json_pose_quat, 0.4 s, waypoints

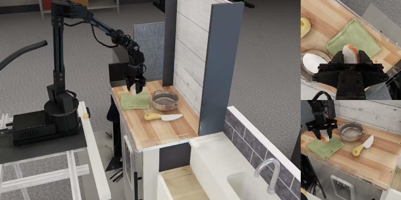R 257 104 61, 1 0 -100, -57 82 -1, 30. Camera 18 -830 605, 26 81 -52, 95 -30 0
{"arm": {"position": [0.257, 0.104, 0.061], "rotation": [0.002, -0.300, 0.954, -0.002], "gripper": 0.030}}

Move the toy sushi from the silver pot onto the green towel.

{"arm": {"position": [0.254, 0.107, 0.040], "rotation": [-0.003, -0.299, 0.954, 0.002], "gripper": 0.000}}
